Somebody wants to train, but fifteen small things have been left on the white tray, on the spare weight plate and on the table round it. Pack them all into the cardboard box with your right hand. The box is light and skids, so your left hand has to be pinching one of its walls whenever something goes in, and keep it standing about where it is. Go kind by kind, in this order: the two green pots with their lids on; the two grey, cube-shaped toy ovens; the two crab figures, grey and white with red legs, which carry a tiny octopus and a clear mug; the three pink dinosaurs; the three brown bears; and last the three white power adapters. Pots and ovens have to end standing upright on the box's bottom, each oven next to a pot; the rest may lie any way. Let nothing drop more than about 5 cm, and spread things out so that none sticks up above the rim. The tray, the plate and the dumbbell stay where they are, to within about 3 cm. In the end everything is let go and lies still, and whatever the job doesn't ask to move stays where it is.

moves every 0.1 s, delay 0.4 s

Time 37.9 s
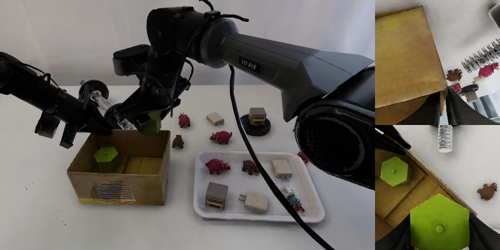C537 R476580356470591530572501570047 L454594366565574517505473596006

R491550500
R494547501
R495539501
R495532501
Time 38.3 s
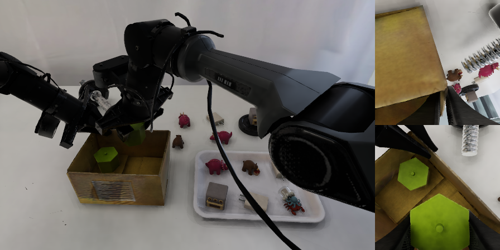C537 R470585353470591527569501572047 L454594366565574517505473596006

R495525500
R494520502
R492517503
R492516504
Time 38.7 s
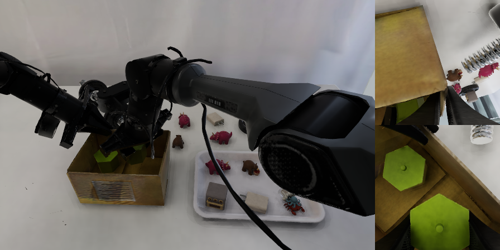C537 R470597353471592527569501572047 L454594366565574517505473596006

R491513504
R491512504
R491511504
R492512503
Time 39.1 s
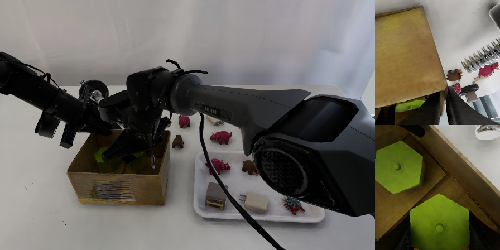C537 R469603354471592527569501572047 L454594366565574517505473596006

R495511501
R497509499
R498507498499500499514
R498506498499500500509
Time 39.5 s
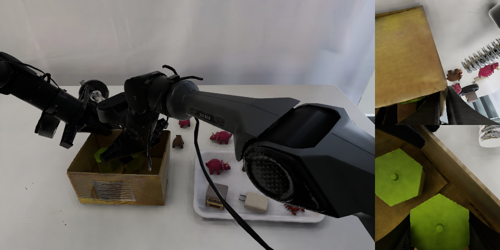C537 R467604355470591528569501573047 L454594366565574517505473596006

R498507497
R499508497
R500507498
R500506499
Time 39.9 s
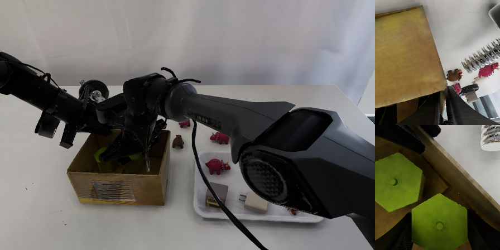C537 R466605356470591528569501573054 L454594366565574517505473596006

R499504500
R499503500
hold
hold
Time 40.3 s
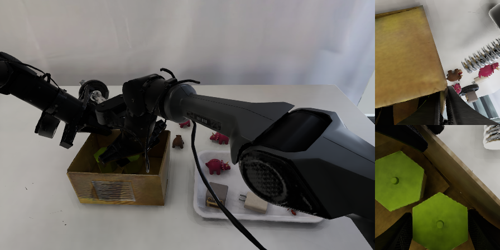C537 R466606355470592527568501573056 L454594366565574517505473596006

hold
hold
R505490494
R511479489
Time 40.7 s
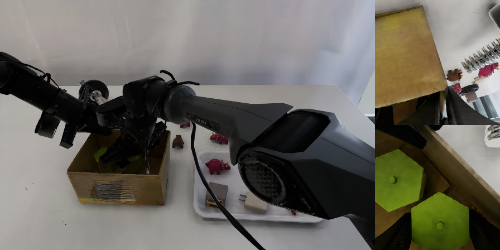C537 R466607355470592527569501573056 L454594366565574517505473596006

R508457489
R502436493
R500446497
R501466497
R503486498
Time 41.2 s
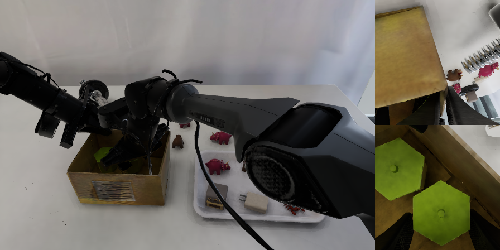C537 R468604353471592526569502573056 L454594366565574517505473596006

R504494498
R504494499
R504494499
R503494500
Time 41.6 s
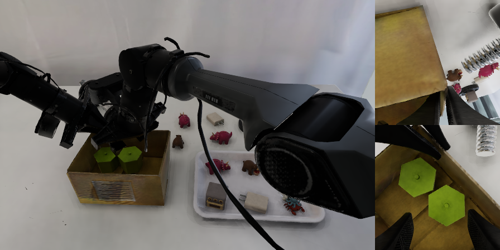C537 R466592352468591527568502573056 L454594366565574517505473596006

R502495501
R501495501
R500497501
R500498501
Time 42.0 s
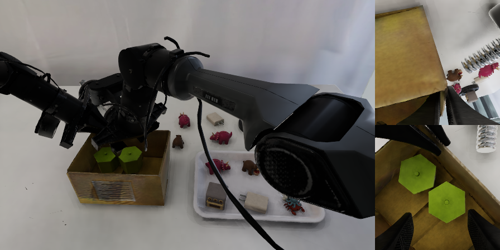C537 R467592352470592526568502573056 L454594366565574517505473596006

hold
hold
hold
R511485505500503500500
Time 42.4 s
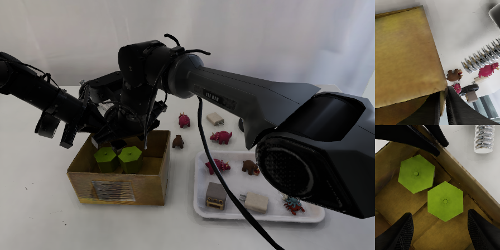C537 R467590352470592527568501573056 L454594366565574517505473596006

R521470510501505500500
R533473517501508500500
R540482522500509500500
R544495524499510500500
R532504516498507499500
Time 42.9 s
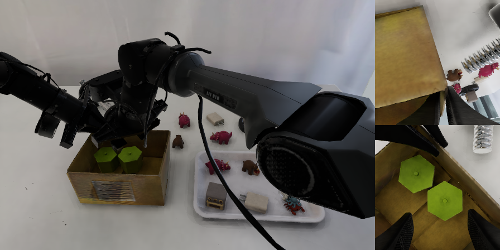C537 R468589352470592527569501572056 L454594366565574517505473596006

R531507515499508499500
R531505517500509500500
R537504521500510501500
R529503519501508501500
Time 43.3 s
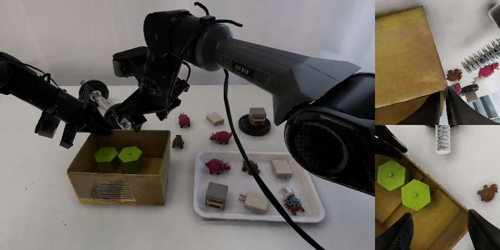C537 R480581359473591530576501565056 L454594366565574517505473596006

R530503519501509501500
R531504519501509501500
R537505522501511500500
R529505518501509500500
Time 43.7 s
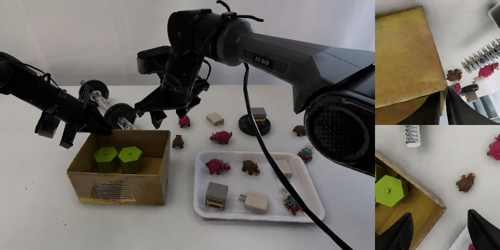C537 R492582364477592531582501557056 L454594366565574517505473596006

R530505518501510500500
R533506519501510501500
R538506522501512501500
R530505518501509501500
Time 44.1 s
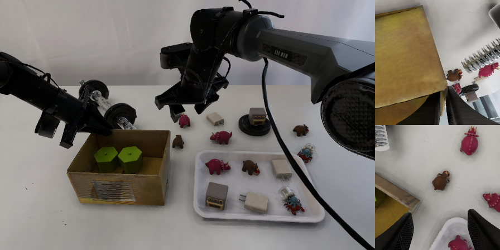C537 R500582369479592533586501550056 L454594366565574517505473596006

R531506518501510500500
R532508519501510500500
R538509521500512500500
R530510517500510500500
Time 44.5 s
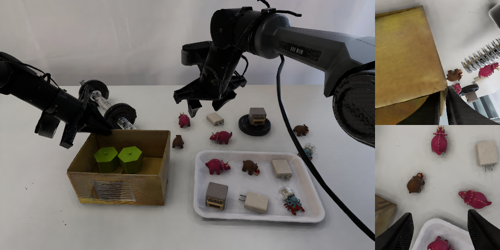C537 R512583375484592536592501539056 L454594366565574517505473596006

R531510518500510500500
R533510520500510500500
R538509523501512500500
R531509518500509500500
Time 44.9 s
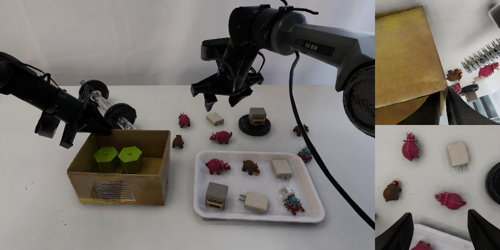C537 R521583379487592538595501530056 L454594366565574517505473596006

R531510517500509500504
R530510516499509500500
R530510515499509500500
R529510513498509500500
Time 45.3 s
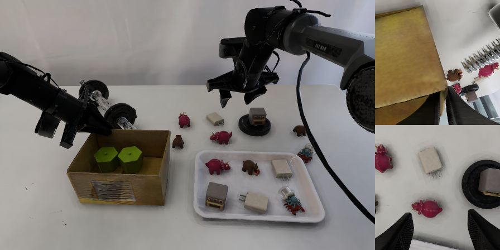C537 R532585386492591540598501517056 L454594366565574517505473596006

R522509509498506500500
R518509508498505500500
R515509506499504500500
R514509506499504500500
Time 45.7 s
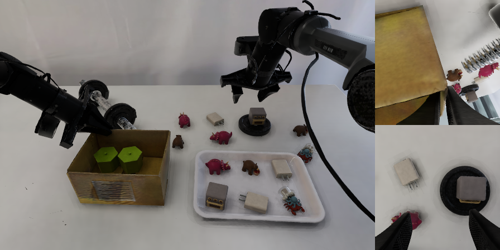C537 R541586391495591541600501509059 L454594366565574517505473596006

R513508505499504499500
R512508505499504499500
R512508505498503499500
R512508505498503500500
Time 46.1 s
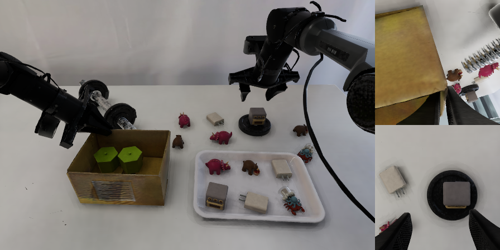C537 R545586393497591541600502504059 L454594366565574517505473596006

R511508503498503500500
R508508501
R505508501
R503508501
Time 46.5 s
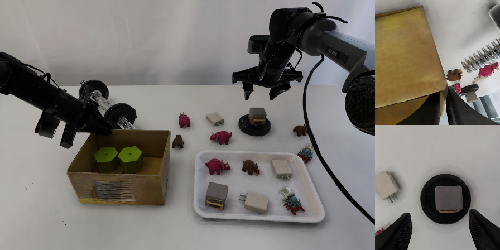C537 R548587395499591541600501501059 L454594366565574517505473596006

R503508500
R503507500
R503506500
R503504500
